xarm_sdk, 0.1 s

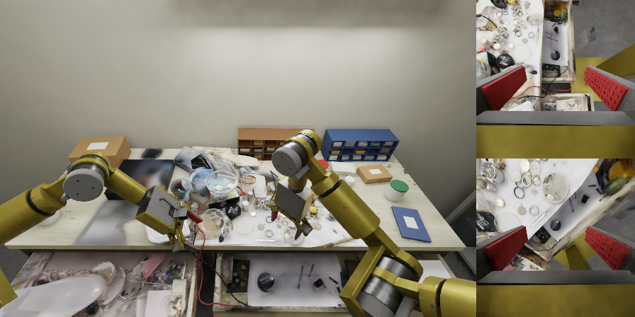R 467 -150 152, 0 0 -100, -71 -71 0, 83. L 418 121 188, 0 -57 -82, -100 0 0, 83. Base. Camera 58 -2 808, 75 1 -66, 1 -100 0
right.set_servo_cartesian([467.0, -150.3, 151.9, -179.8, 0.2, -45.0])
right.set_gripper_position(850)
left.set_servo_cartesian([417.6, 121.5, 188.2, -179.8, -34.7, -90.0])
left.set_gripper_position(850)
base.move(0.0, 0.0, 0.0)

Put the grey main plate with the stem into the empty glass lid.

right.set_servo_cartesian([467.0, -150.2, 151.8, -179.7, 0.1, -45.0])
left.set_servo_cartesian([417.8, 121.6, 188.0, -179.8, -34.7, -90.0])
base.move(8.9, 4.2, 0.0)
